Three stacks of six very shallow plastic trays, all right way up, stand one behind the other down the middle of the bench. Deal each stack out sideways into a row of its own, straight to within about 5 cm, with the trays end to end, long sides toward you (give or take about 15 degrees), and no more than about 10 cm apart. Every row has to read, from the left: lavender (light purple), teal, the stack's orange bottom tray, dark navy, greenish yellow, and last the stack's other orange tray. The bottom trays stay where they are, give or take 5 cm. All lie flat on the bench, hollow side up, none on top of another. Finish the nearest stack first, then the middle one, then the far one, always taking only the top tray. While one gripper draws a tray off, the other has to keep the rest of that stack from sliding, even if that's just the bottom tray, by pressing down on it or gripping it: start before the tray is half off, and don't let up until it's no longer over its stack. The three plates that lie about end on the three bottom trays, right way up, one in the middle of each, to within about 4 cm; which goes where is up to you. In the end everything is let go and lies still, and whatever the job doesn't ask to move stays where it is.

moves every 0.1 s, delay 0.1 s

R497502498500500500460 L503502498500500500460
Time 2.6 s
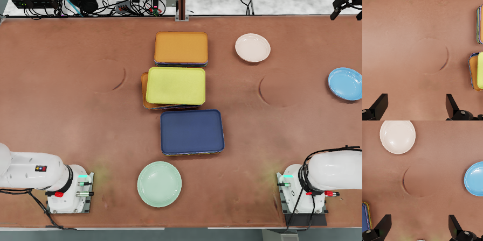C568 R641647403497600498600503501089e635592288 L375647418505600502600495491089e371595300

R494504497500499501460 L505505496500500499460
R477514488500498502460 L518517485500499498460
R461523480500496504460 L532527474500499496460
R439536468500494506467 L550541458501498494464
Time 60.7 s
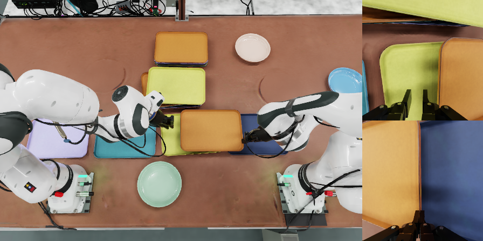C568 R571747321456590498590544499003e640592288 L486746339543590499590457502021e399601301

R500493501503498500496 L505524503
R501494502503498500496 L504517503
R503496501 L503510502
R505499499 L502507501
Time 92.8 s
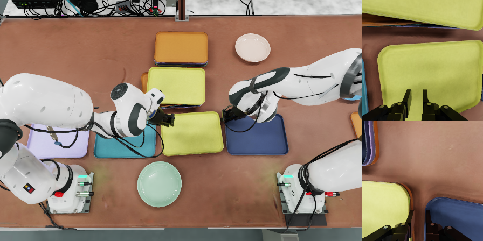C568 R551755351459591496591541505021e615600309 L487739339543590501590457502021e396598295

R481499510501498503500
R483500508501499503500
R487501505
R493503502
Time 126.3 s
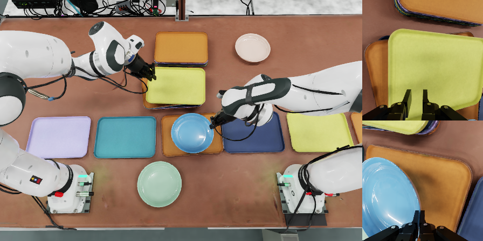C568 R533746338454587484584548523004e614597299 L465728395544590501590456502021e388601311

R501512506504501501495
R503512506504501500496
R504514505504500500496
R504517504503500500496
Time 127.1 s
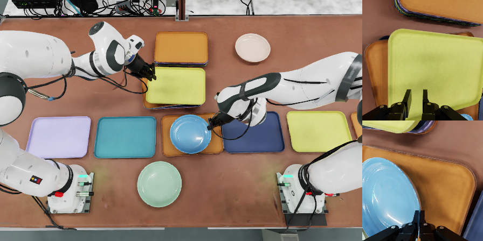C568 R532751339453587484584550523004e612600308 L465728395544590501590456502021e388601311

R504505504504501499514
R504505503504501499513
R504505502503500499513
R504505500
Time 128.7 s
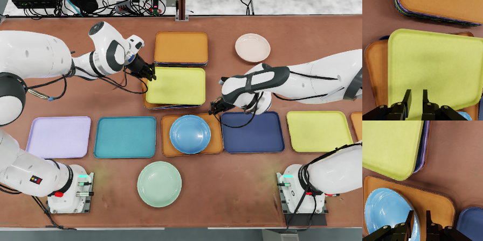C568 R535742359455589495587546517022e614598305 L465728395544590501590456502021e388601311

R491490589496515498500
R490494582495514498500
R491499560496510499500
R491501540496507499500
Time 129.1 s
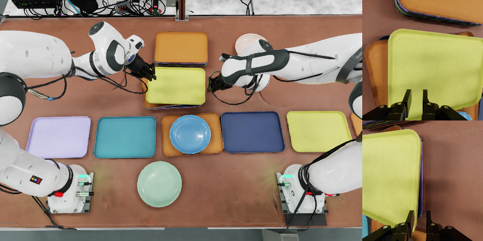C568 R533737389455589503589545501022e614603315 L465728395544590501590456502021e388601311

R491505518496504499500
R492507505496502498500
R492511499497501498500
R492514499498500498500
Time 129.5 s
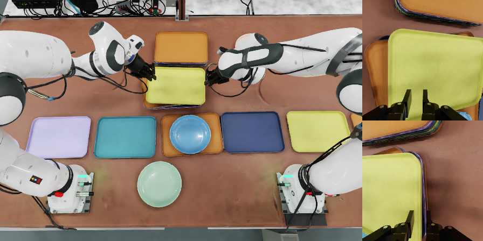C568 R531739394455589503589545498022e612606320 L465728395544590501590456502021e388601311

R494515501
R495514503
R497510504
R498505504
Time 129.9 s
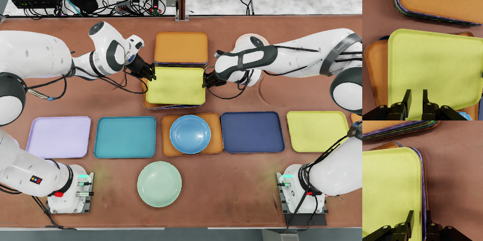C568 R528744393455589502589545498022e610608322 L465728395544590501590456502021e388601311

R500501504
R501499503
R501498503
R501498503
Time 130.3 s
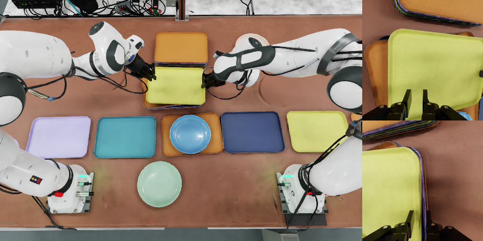C568 R528745393455589501589545497022e610609324 L465728395544590501590456502021e388601311

R501498502
R501499501
hold
hold
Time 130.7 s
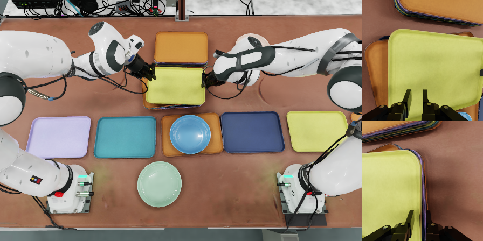C568 R528745394456590502590544497022e610609324 L465728395544590501590456502021e388601311

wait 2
R501499499
R502498499
R502497498498500500500
R503497498
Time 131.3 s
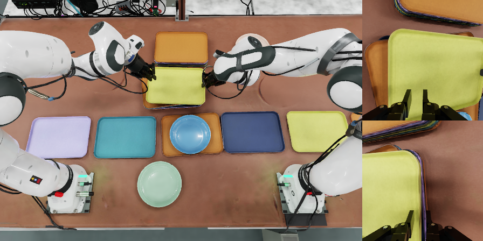C568 R528745394457590502590544497022e610609324 L465728395544590501590456502021e388601311

R502496498
R502496499
R501496499
R501496498
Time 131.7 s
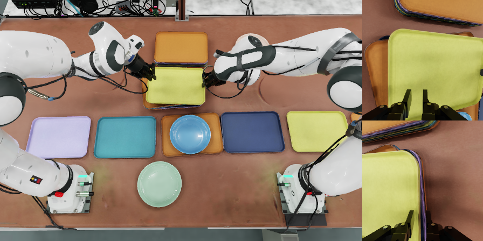C568 R529745394457590501590543496022e610609324 L465728395544590501590456502021e388601311

R501497498
R501497498
R502497499
R502497499
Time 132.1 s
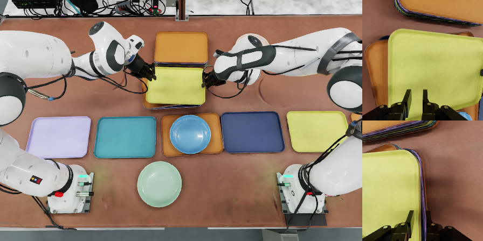C568 R528744394457590500590543496022e610609324 L465728395544590501590456502021e388601311

R502497499
R502497499
R502497499
R502498499
R502499499
R502500499
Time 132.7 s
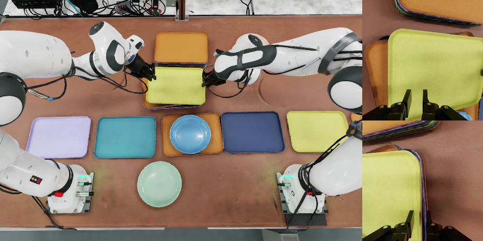C568 R528743394456590501590544496022e610609323 L465728395544590501590456502021e388601311

R502501498
R501501498
R501501498
R501501498
R501501498
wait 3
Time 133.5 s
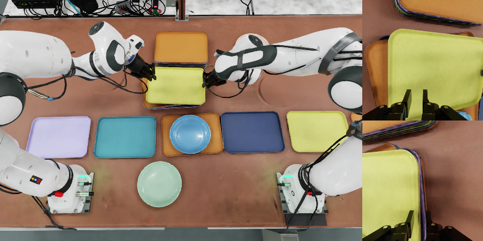C568 R529744394457590500590543496022e610609323 L465728395544590501590456502021e388601311

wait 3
R499500500501500500477
R499500500501500500477
R499500501501500500479
R500500501501500500495
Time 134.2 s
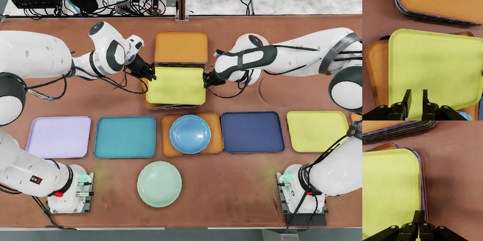C568 R529744393457590500590543496004e610609323 L465728395544590501590456502021e388601311

hold
hold
hold
hold
hold
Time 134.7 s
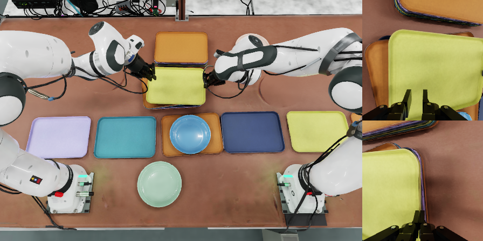C568 R529744393457590501590543497004e610609323 L465728395544590501590456502021e388601311

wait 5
R500497501
R500495501
R500486501
R500478500
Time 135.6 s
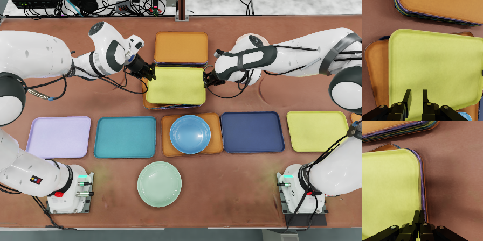C568 R529743394457590501590543497004e611608322 L465728395544590501590456502021e388601311

R500477499
R501480497
R510487496
R518493496497499499496
